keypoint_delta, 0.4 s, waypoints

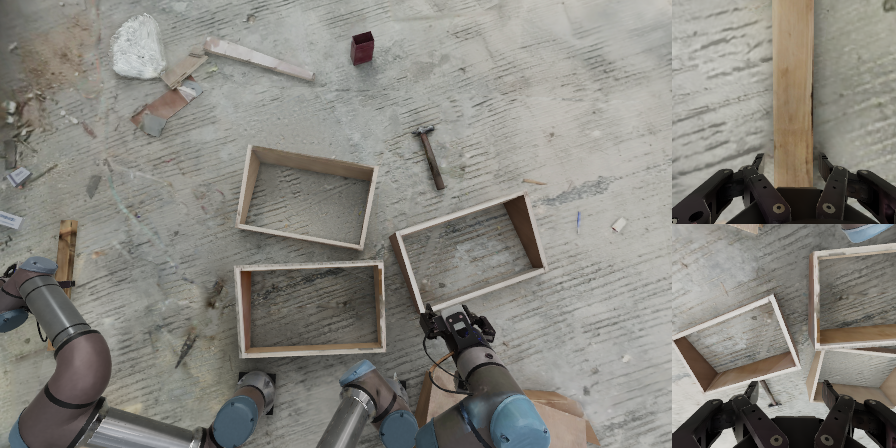R 266 714 -79, 2 88 47, -100 0 5, 83. L -1064 1107 -34, 0 100 6, -100 1 -6, 72. Camera 1120, 0 98 18, 100 0 0

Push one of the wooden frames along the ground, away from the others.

R500500500496500500505500500 L499465500504499500495500500
